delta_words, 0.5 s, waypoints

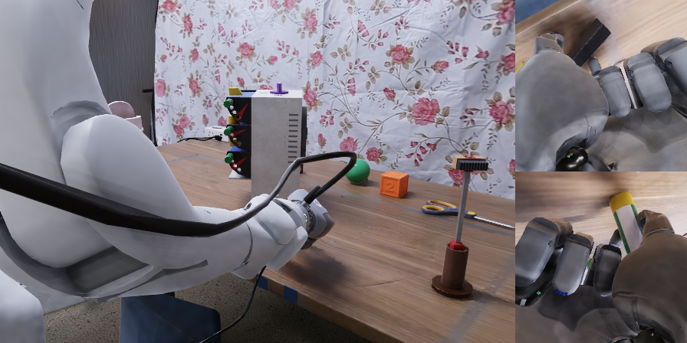R 42 355 813, -33 75 57, -86 1 -50, 24, tips -57 -151 229, -55 -184 229, -25 -142 131, -7 -151 124, 12 -154 121. L -465 375 1199, -16 98 8, 31 -2 95, 40, tips -57 140 228, -56 190 228, -20 145 129, -1 149 124, 18 154 119. Camera 394, 0 28 96, 100 0 0

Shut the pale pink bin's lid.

R close 24t500500500i500500500m500500500r500500500 L left 32 up 122 near 15 tipnear 7 cw 11 tipright 13 open 40t493482500i492523499
